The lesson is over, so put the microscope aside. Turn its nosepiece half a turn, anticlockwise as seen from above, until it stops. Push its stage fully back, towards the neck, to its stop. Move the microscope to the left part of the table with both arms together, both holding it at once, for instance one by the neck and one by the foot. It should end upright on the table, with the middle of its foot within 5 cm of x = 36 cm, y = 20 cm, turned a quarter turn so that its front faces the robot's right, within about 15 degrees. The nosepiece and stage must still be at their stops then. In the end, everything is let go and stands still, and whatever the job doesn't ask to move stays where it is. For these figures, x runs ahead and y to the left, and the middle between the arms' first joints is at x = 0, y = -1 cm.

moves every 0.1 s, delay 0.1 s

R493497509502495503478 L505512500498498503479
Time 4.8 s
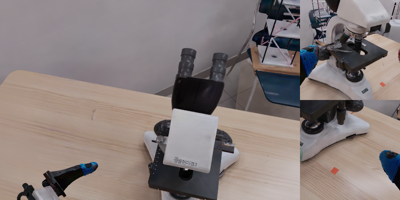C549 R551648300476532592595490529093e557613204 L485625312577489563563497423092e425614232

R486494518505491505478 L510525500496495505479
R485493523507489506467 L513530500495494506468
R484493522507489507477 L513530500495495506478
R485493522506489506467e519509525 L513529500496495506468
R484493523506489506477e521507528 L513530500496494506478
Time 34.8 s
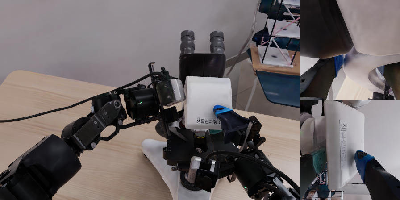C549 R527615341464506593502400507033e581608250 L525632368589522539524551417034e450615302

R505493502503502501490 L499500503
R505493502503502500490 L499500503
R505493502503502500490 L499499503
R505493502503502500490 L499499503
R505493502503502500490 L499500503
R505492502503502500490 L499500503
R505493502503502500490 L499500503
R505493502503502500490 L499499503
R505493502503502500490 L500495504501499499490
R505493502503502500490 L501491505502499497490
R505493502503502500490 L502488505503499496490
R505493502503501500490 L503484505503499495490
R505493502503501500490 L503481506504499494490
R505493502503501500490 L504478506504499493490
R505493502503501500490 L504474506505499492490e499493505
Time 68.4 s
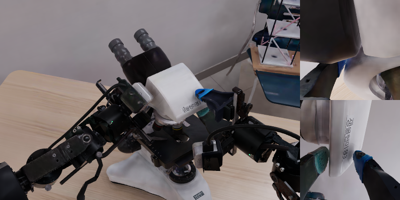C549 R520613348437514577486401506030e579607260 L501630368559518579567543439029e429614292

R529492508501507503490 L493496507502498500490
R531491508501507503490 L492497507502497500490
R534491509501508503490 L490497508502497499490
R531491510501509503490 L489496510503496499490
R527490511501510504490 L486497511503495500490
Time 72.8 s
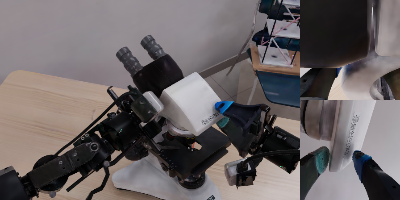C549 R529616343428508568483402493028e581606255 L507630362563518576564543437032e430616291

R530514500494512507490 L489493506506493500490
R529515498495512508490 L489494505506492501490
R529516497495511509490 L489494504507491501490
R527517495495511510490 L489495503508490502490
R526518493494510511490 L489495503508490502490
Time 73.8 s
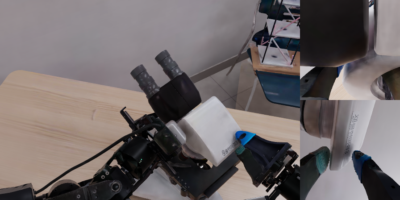C549 R538623332431491572493402482027e582607245 L512633352555514583562559449030e434620290

R515517496492505512490 L487498508505490503490e505511490
R513516497492505512490e494510492 L485498509504491502490
R512515499491506512490e493511492 L484498511504491502490
R510513500491506511490 L483498512504491501490
R510513500491505510490 L484498512504492501490
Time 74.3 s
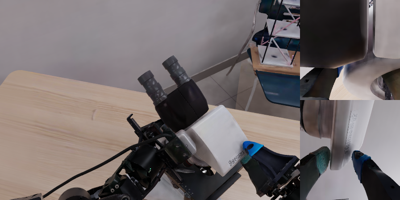C549 R540625330432486572498402480027e581610243 L514633350551513585562563453030e436623288

R510513500490504509490 L484497512503493501490e499504493
R509512501490504509490 L484497512503493501490e498504494
R509512501490504509490 L483497512503494501490
R509512501490504509490 L484497512503494501490
R509513501490504509490 L484498512503494501490
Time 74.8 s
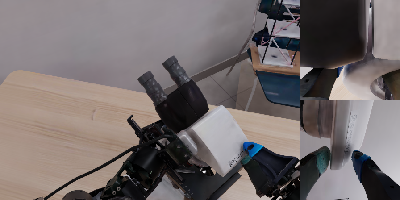C549 R540625329432486572499402479026e581610243 L514633350550513586562563454030e437624286

R509512501490504509490 L484497512503494501490
R509512501490504509490 L484497512503494501490
R509512501490504508490 L484497512503494501490
R509512501490505508490 L484497512503494501490
R509512501490505509490 L484497512503494501490
R509513501490504509490 L484498512503494501490
R509512501490504508490 L484497512503494501490
R509512501490504508490 L484497512503494501490
R500500500500500500490 L500500500500500500490
hold
R499498504497501505490 L498500501
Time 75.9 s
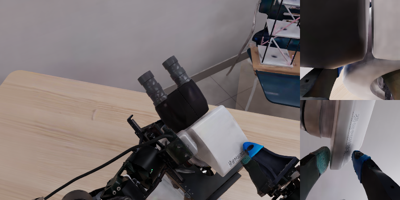C549 R540625329430487570493403476027e581610243 L514633351550513586562563454030e437624287

R498495507496501507490 L497501502
R498495507496501507490 L497501501
R499496506495502508490 L498501501
R500497505495503509490
R500497505495503510490 L499502500
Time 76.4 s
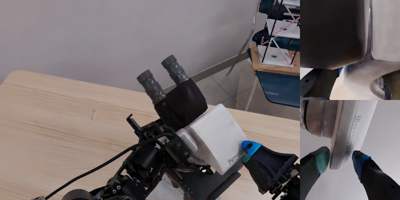C549 R539624330429489569491403476027e581610243 L514633351549513586563563454029e438624287

R500497505495503510490 L499502500
R500497505495503510490 L499502500
R499502504494502509490 L499502500
R498506502492502508490 L499502500
R498510501491502508490 L499502499
R497514500489501507490
R496518499488501506514e495508496
R495522497486500506507e494509495
R495523497485501507516
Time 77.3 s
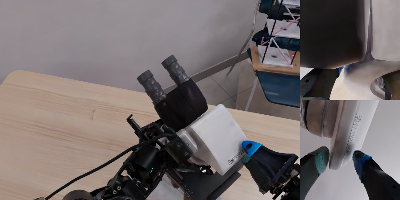C549 R540624330429490570489404474037e580610243 L514633351550513586563563454029e438625286

R493528495484500507509 L498501501
R494529494483500507515 L498501501
R495531492482499507510 L498501501
R498534488482499506505 L498501501
R500537484482498506500e496505488 L498501501
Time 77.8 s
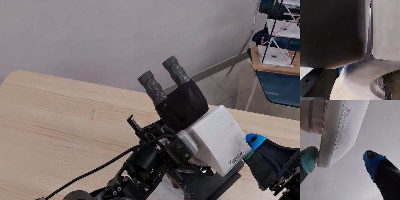C549 R541621330430486570491405472056e580611242 L514633351550513586563563454029e438625286

R502538480481498506500e496504485 L498501501
R503538479481498506500 L498501501
R502540477480497506500 L498501501
R503540475480497506500 L498501501
R504541475479497506500 L498501501
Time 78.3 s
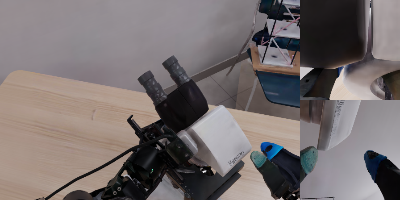C549 R547619325431482570492406468056e580610238 L514633351550513586563563454029e438625286

R502546474478497506500e495502483 L498501501
R499544481478498506500e494506487 L498501501
R495541488478498507500 L498501501
R491541489478497507500 L498501501
R491540490478497507500 L498501501
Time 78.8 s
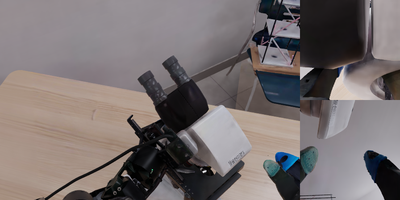C549 R550620321430482570491406468056e580610234 L514633351550513586563563454029e438625286

R491540490478497507500 L498501501
R491540490478497507500 L498501501
R491540490478497507500 L498501501
R491540490479497507500 L498501501
R491540489479498507500 L498501501
R490540489478498507500 L498501501
R490539490478497507500 L498501501
R490539490479497507500 L498501501
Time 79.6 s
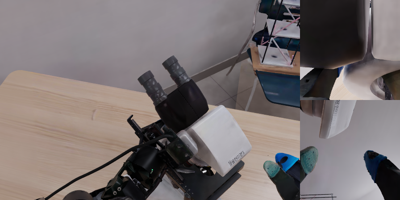C549 R550621321431483570491406468056e580610235 L514633351550513586563563454029e438625286

R491539490479497507500 L498501501
R500500500500500500500 L498501501
L498501501
R497517499489499505500 L498501501
R491536494482497506500 L498501501
R491538493481497506500 L498501501
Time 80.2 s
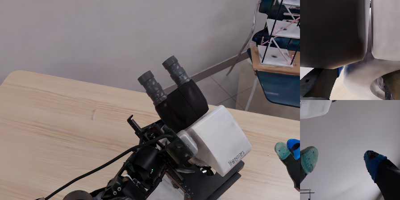C549 R553611323432474568486413453056e581609235 L514633351550513586563563454029e438625286

R492537494481497506500 L498501501
R491537494482497506500 L498501501
R491537494482497507500 L498501501
R491537493481497507500 L498501501
R491536493482497506500 L498501501
R491537494482497506500 L498501501
R491536494482497507500 L498501501
R489540492479497509500 L498501501
R487544490476496511500 L498501501
R484547489474495512500 L498501501
R484548490473496513500e488513489 L498501501
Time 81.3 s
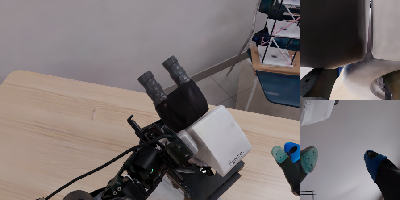C549 R551613322432474568489411456056e580610235 L514633351550513586563563454029e438625286

R483549489472495514500e486516488 L498501501
R483547488473495514500 L498501501
R482546488473495514500 L498501501
R481546488473494514500 L498501501
R480546487473494515500e489510490 L498501501
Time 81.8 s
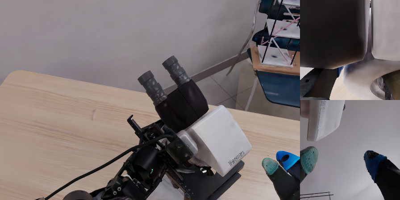C549 R549618320433476570498406467056e577614232 L514633351550513586563563454029e438625286

R480547486473494515500e488511489 L498501501
R480545486474494514500 L498501501
R481542486475493513500 L498501501
R481540486476493513500 L498501501
R481541485476493513500 L498501501
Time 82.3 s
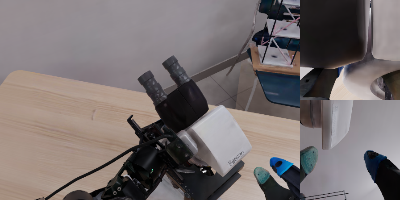C549 R547622319435478572507403476056e574616230 L514633351550513586563563454029e438625286

R479542485475493513500 L498501501
R479541485475493513500 L498501501
R480538485477493512500e491506492 L498501501
R482536486479493511500e492506493 L498501501
R484534487481493510500 L498501501
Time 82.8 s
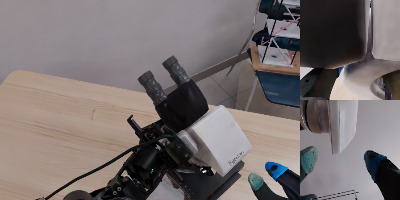C549 R545625318435478573513402482056e573617230 L514633351550513586563563454029e438625286

R484534487480494509500 L498501501
R484535487480494509500 L498501501
R484533487480494509500 L498501501
R484534487480493509500 L498501501
R484534487480493509500 L498501501
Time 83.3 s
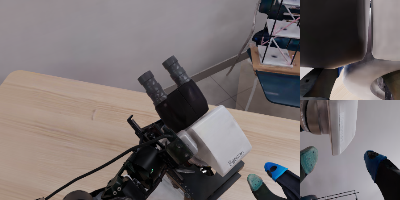C549 R545625318435478573513402482056e573618229 L514633351550513586563563454029e438625286

R485534487480494509500 L498501501
R484534487480494509500 L498501501
R484534487481493509500 L498501501
R484534487481493509500 L498501501
R485534487480493509500 L498501501
R485534487480494509500 L498501501
R500500500500500500500 L498501501
L498501501
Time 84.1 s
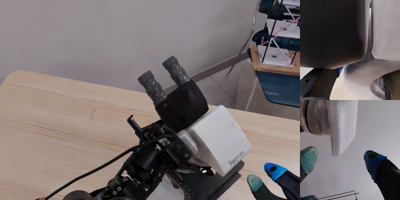C549 R546622318435476572507404474056e573618230 L514633351550513586563563454029e438625286

R494515497489497506500 L498501501
R486535492480494508500 L498501501
R485537492480494509500 L498501501
R485536492480493509500 L498501501
R486536492480493509500 L498501501
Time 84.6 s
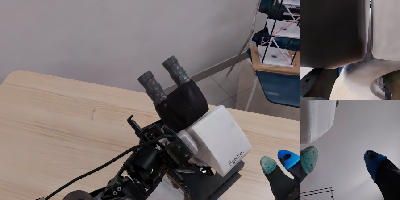C549 R549616320437470572504407464056e573618231 L514633351550513586563563454029e438625286

R486536492480494508500 L498501501
R485537492480494508500 L498501501
R486536493480494509500 L498501501
R486536493480494509500 L498500501
R486536493480494509500 L498501501
R475554486469488515500 L498500501
R463573479457483521500 L498500501
R466566479462485518500
R475550481471489514500
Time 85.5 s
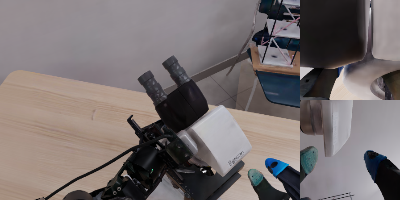C549 R543626318432479570514402485056e573618231 L514633351550513586563563454029e438625286

R479541482475491512500
R478540482475491512500
R477541480475491513500
R477540480475491513500
R478541480475491512500
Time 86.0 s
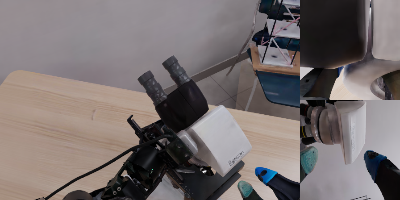C549 R541630317431482570519402494056e572619230 L514633351550513586563563454029e438625286

R478539480476491512500
R479536480477491512500 L498500501
R481534481478492511500
R483532482480493510500
R483531483481493509500
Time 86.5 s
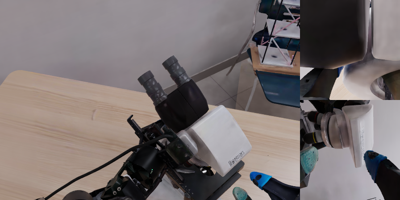C549 R540632316430484569521402498056e572619230 L514633351550513586563563454029e438625286

R483530483481493509500 L498500501
R484530483481493510500 L498500501
R484529483481494509500
R484529484481494509500
R484529484481494509500
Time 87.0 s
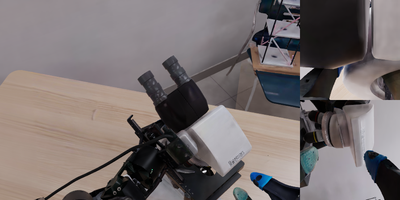C549 R540632316430484569521402498056e572619230 L514633351550513586563563454029e438625286

R484529484482493509500 L498500501
R484528484482493509500 L498500501
R484529484482494509500 L498500501
R484529484482494509500
R484529484481493509500 L498500501
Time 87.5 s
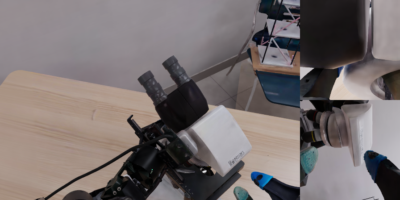C549 R540631316430483570520402496056e572619230 L514633351550513586563563454029e438625286

R484529485481493509500 L498500501
R485529485481494509500
R485529485482494509500
R484529485481494509500
R484529485481493509500
R484529485482493509500 L498500501
